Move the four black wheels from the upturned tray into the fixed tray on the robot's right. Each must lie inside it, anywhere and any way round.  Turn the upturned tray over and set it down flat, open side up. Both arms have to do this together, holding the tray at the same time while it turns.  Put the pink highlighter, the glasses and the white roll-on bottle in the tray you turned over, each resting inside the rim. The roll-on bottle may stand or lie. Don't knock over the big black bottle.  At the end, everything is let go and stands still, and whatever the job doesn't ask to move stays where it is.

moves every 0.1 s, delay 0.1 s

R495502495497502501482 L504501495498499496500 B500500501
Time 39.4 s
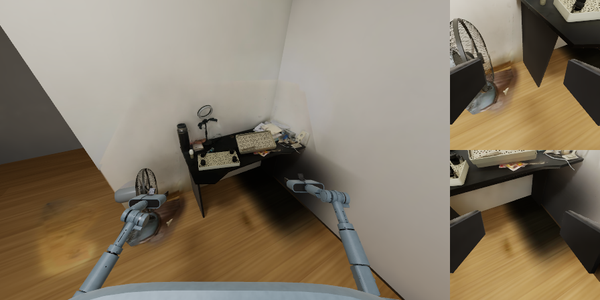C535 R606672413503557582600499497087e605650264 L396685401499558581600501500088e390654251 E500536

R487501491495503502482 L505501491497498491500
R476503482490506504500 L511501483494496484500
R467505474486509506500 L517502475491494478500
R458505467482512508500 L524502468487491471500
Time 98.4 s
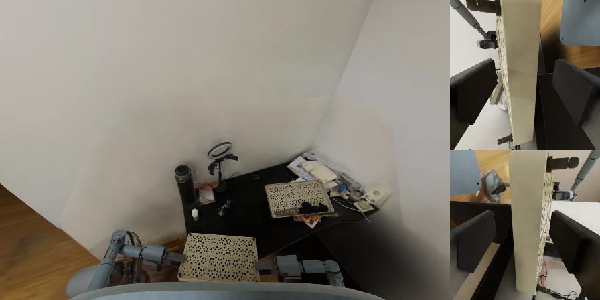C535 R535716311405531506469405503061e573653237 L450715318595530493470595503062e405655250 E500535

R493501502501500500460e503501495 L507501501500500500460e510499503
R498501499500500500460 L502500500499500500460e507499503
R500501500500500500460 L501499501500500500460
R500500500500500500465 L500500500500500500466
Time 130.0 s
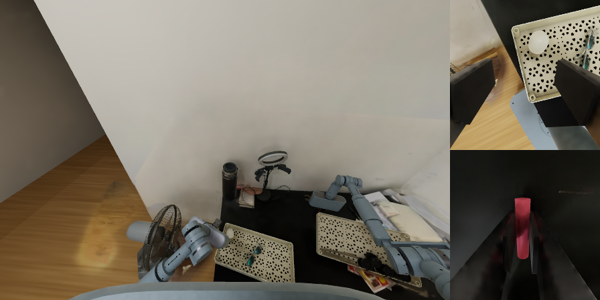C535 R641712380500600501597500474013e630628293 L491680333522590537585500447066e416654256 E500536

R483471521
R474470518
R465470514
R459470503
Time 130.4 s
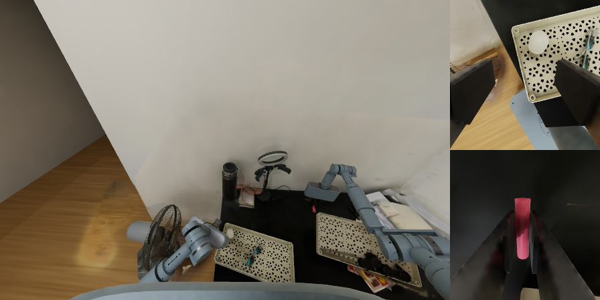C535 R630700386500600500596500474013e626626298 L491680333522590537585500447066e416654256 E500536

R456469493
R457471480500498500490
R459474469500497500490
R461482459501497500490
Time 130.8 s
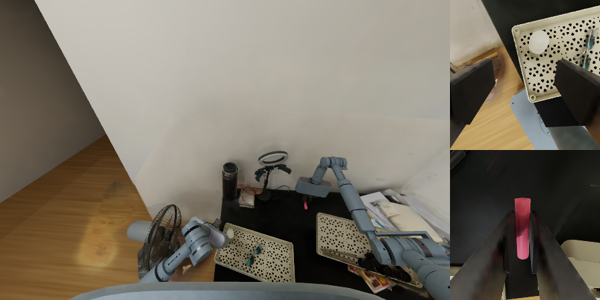C535 R614688380500600500597500475013e622629295 L491680333522590537585500447066e416654256 E500536

R461489451501497500490
R461499448500496500490
R460508447500496500490
R460516445e484526459
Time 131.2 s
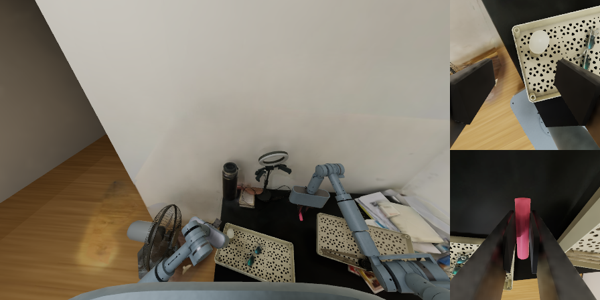C535 R595685357500600501598500480013e619641280 L491679333522590537585500447066e416654256 E500536

R461521445499497500490e482524457
R461524447499496500490
R462527448500497500490
R466530453
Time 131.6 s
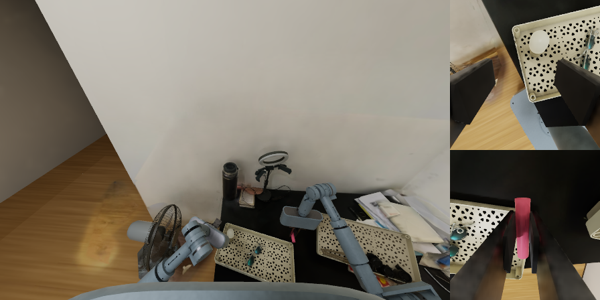C535 R578694334501600501599500484013e613650263 L491679333522590537585500447066e416654256 E500536

R471533458499498500490
R479534470499497500490
R486534480
R493529489
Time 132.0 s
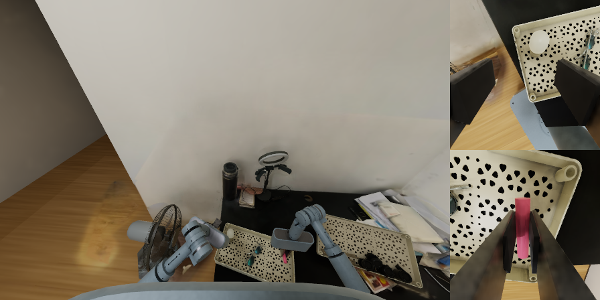C535 R568709322501600501599500487013e610654249 L491679333522590537585500447066e416654256 E500536

R498523495
R500514498
R501507499
R500503500
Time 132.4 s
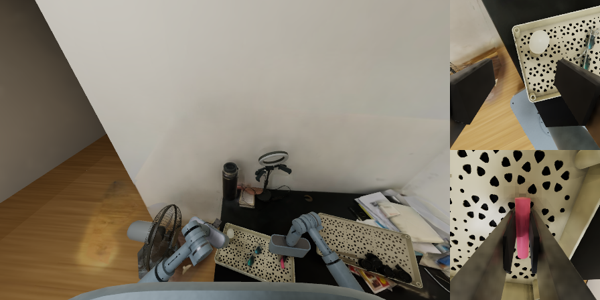C535 R568715321501600500599499487013e610654246 L491679333522590537585500447066e416654256 E500536

hold
hold
hold
R500500500500500500522
R500500500500500500522
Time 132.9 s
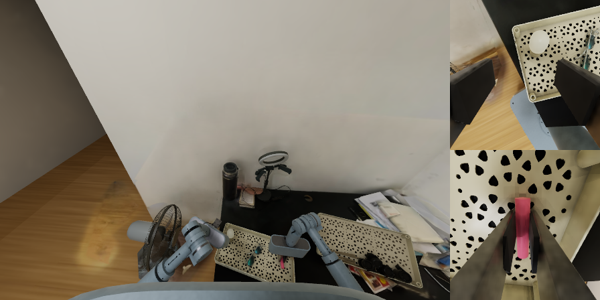C535 R568716321501600500599499487020e610654246 L491679333522590537585500447066e416654256 E500536

R501500500500500500514
hold
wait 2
R500495500
R500489500
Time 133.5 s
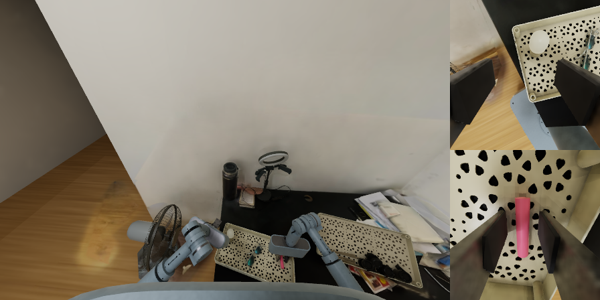C535 R568715321501600500599499487034e610654247 L491679333522590537585500447066e416654256 E500536

R500478501
R501468502
R502459506501500501531
R504453509501500501531
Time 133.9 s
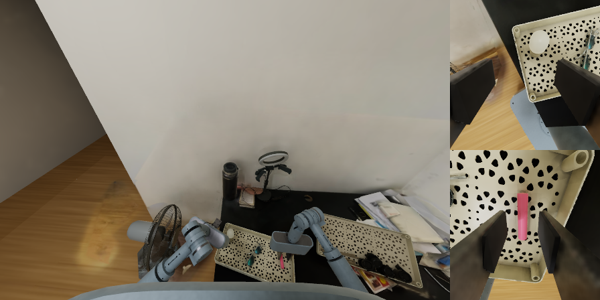C535 R568705320501600500599499488043e609654250 L491679333522590537585500447066e416654256 E500536

R504458510501500500515
R504465510
R504476507
R502485506
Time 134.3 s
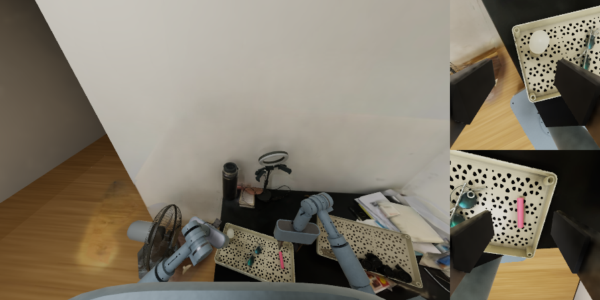C535 R570688324500600501599500488066e609652258 L491679333522590537585500447066e416654256 E500536

R501493503
R500498501
hold
hold
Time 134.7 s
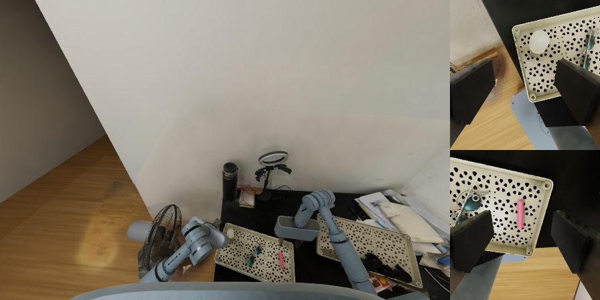C535 R570685325500600501599500487066e609651261 L491679333522590537585500447066e416654256 E500536

hold
hold
hold
hold
